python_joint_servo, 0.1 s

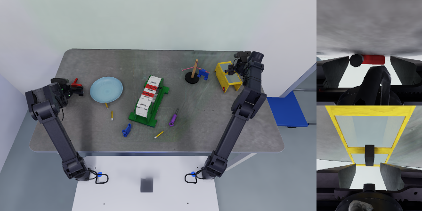R joints -27 139 129 -39 -22 -30, 589 -517 121, 70 11 -71, -18 98 -2, 43. L joints 25 130 70 29 30 14, 528 463 14, 86 -13 -49, 12 99 -4, 82. Camera -166 -34 928, 52 -2 -85, -1 -100 2
right.servo_j([-0.465, 2.428, 2.250, -0.675, -0.377, -0.518])
right.gripper.move(0.043)
left.servo_j([0.442, 2.274, 1.215, 0.504, 0.531, 0.252])
left.gripper.move(0.082)

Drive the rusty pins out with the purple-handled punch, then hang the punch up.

right.servo_j([-0.450, 2.359, 2.196, -0.688, -0.361, -0.490])
right.gripper.move(0.044)
left.servo_j([0.450, 2.248, 1.192, 0.513, 0.541, 0.264])
left.gripper.move(0.083)
